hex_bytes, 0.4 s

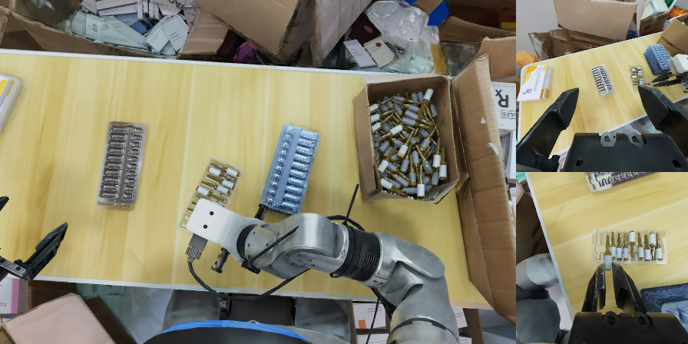R -62 704 63, -51 83 23, 41 0 91, 9. L -281 545 65, 35 58 73, 91 -4 -41, 82. Camera 753, 0 98 22, 100 0 0

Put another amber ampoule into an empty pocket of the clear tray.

802804800800800800F8B800800800800800800008
